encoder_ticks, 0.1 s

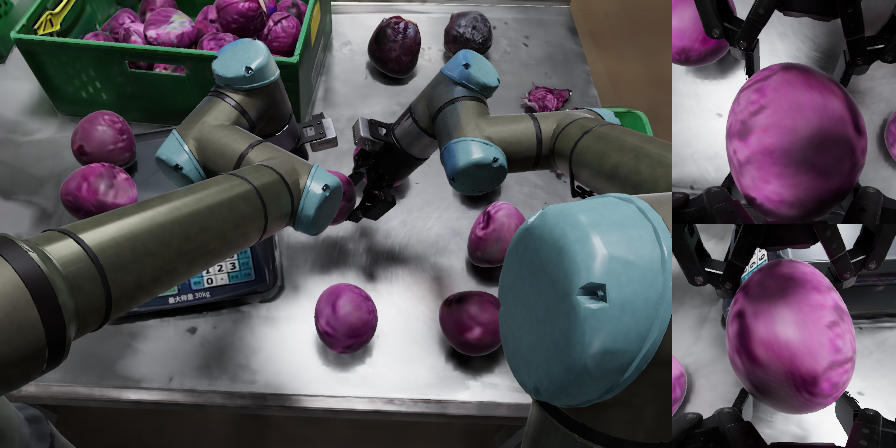R joints 97 -68 103 -124 -57 89, 534 41 122, -8 54 -83, 99 14 -1, 70. L joints 60 -80 112 -130 -97 -136, 516 123 137, 4 -16 -99, -96 -27 0, 75. Camera -6 15 859, 55 6 -83, 6 -100 -3
3149,1271,3220,642,1402,3061,70,2729,1143,3322,570,947,504,75

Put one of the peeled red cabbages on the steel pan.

3165,1266,3206,646,1406,3079,70,2741,1127,3318,588,942,518,74
